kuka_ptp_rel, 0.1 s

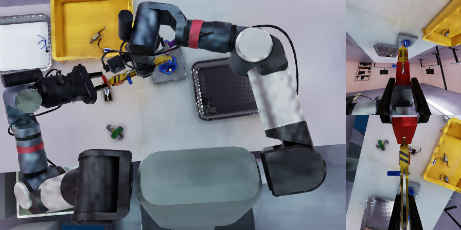R joints -113 -19 76 -67 -97 75 -126, 341 144 257, -7 20 -98, 93 36 1, 9. L joints -5 47 31 -116 100 86 -30, 294 264 273, 29 -74 -61, 93 35 2, 30. Camera 64 52 1138, 11 -1 -99, -8 -100 0

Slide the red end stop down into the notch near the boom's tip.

R: GRIP(9.0)
L: PTP_REL {A1 -0.52, A2 1.01, A3 -0.31, A4 -0.09, A5 -0.12, A6 0.42, A7 -0.78}
L: GRIP(0.0)
